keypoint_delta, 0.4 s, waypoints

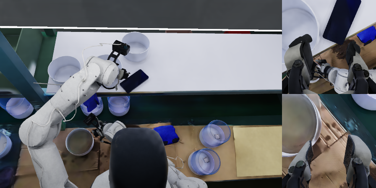R -187 1205 407, -55 77 34, 57 5 82, 51. L -32 769 529, 26 79 55, 90 0 -43, 52. Camera 1354, 6 88 48, 100 -7 0

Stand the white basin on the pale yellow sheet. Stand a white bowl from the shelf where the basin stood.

R446512508502500499494501493 L495518549481510501485509487
